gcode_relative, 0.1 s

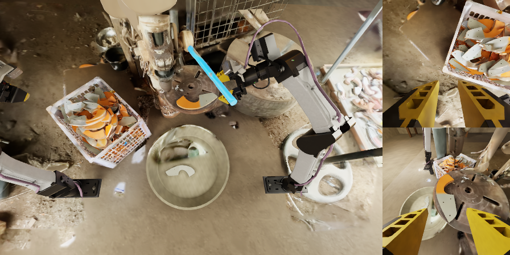R 339 -125 450, -14 85 -51, 99 16 -1, 69. L 354 647 374, 32 -17 -93, -44 -90 1, 33. Camera 8 13 927, 35 -6 -93, -2 -100 6

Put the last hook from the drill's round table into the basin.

T1 G91 G1 X-0.6 Y2.2 Z-1.2 A0.0 B0.0 C0.0 S70.0
T2 G91 G1 X0.0 Y0.0 Z0.0 A0.0 B0.0 C0.0 S33.9
